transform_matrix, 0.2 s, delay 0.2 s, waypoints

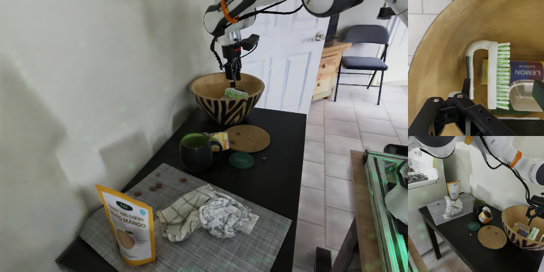R 594 -395 145, -16 -3 -99, -3 100 -3, 76. Camera 296 565 531, 36 -75 -55, -91 -41 -4
matrix: -0.987 -0.033 -0.157 0.594 -0.028 0.999 -0.034 -0.395 0.158 -0.029 -0.987 0.145; gripper: 0.076

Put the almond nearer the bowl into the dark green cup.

matrix: -0.972 0.229 -0.044 0.558 0.232 0.970 -0.069 -0.322 0.027 -0.078 -0.997 0.180; gripper: 0.033
